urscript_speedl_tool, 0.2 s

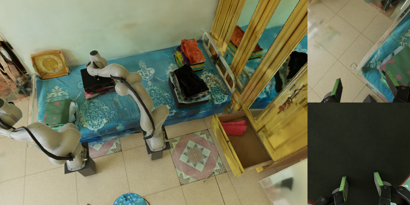R -532 1614 1289, -8 100 4, 46 0 89, 57. L -1052 1315 698, -44 87 22, 45 0 90, 88. Camera 2207, 0 85 52, 100 0 0

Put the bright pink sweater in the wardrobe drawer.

speedl(in_tool([-0.003, 0.000, 0.035, 0.00, 0.00, 0.00]), a=5) # right
rq_move(91) # right
speedl(in_tool([0.000, 0.000, 0.000, 0.00, 0.00, 0.00]), a=5) # left
rq_move(0) # left
